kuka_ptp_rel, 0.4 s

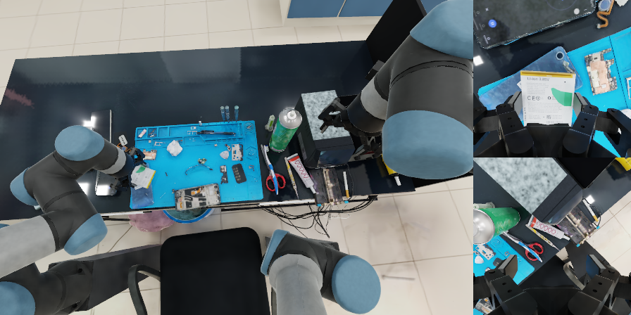R joints -204 -117 117 -88 -91 19, 320 -398 290, -4 0 -100, -67 -74 3, 85. L joints -232 -89 136 -138 -90 -119, 334 186 50, 0 -1 -100, 92 -40 0, 63. Camera 138 -138 755, 31 -2 -95, -7 -100 0

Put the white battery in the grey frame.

L: PTP_REL {A1 -8.48, A2 4.41, A3 -3.89, A4 -0.17, A5 0.15, A6 -19.88}
L: GRIP(23.3)
